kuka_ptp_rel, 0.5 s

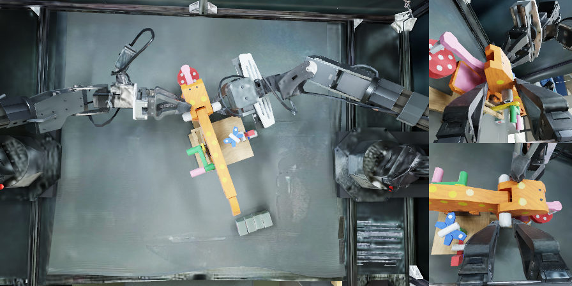R joints -33 -2 25 -127 -44 92, 129 -39 188, -20 71 -67, 93 36 11, 16. L joints 31 -1 49 -142 46 90, 129 36 189, 4 -99 -14, -40 -14 90, 39. Camera 10 10 846, 5 -6 -100, 1 -100 6

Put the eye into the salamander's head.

R: PTP_REL {A1 0.38, A2 -0.12, A3 -0.16, A4 0.71, A5 -0.04, A6 0.75}
R: GRIP(0.0)
L: PTP_REL {A1 -0.13, A2 -0.04, A3 0.31, A4 -1.24, A5 0.53, A6 0.86}
L: GRIP(0.0)
